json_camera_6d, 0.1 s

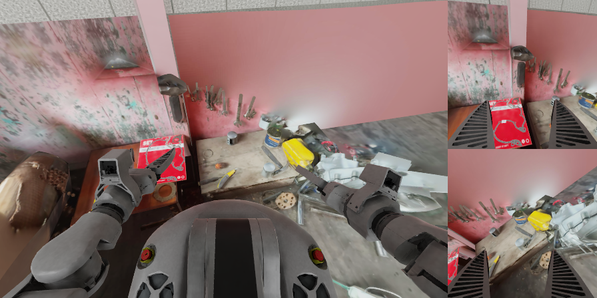R 284 90 557, -3 -19 98, 88 46 11, 119. L -220 8 558, 0 -48 88, 100 -1 -1, 119. Base. Camera 826, 0 -64 -77
{"right": {"position": [0.284, 0.090, 0.557], "rotation": [0.476, -0.867, -0.150, 0.879, 0.463, 0.112], "gripper": 0.119}, "left": {"position": [-0.220, 0.008, 0.558], "rotation": [-0.016, -0.877, -0.481, 1.000, -0.013, -0.008], "gripper": 0.119}, "base": [0.000, 0.000, 0.000]}

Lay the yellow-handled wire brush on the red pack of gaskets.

{"right": {"position": [0.284, 0.090, 0.556], "rotation": [0.476, -0.866, -0.151, 0.879, 0.463, 0.112], "gripper": 0.119}, "left": {"position": [-0.220, 0.008, 0.558], "rotation": [-0.016, -0.876, -0.481, 1.000, -0.013, -0.008], "gripper": 0.119}, "base": [0.009, -0.004, -0.018]}
